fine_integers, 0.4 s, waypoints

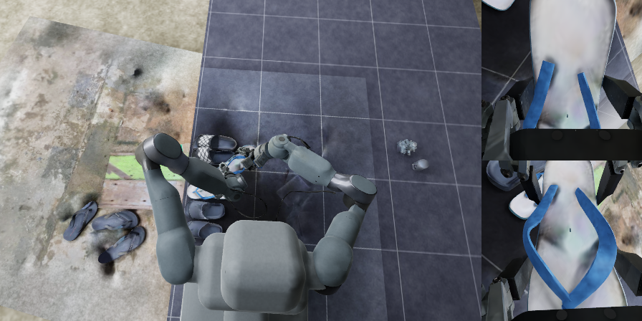R 460 66 281, 2 58 -82, 61 64 47, 85. L 420 122 260, 51 14 -85, 61 64 47, 74. Camera 70 49 1541, 30 1 -95, 5 -100 1
45963,6616,28139,-9216,-26781,-8599,8490,42028,12238,26034,10769,24354,4787,7399

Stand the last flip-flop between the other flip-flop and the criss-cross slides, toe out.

45977,6684,28258,-9190,-26755,-8664,10116,41884,12204,25901,10788,24384,4755,3316
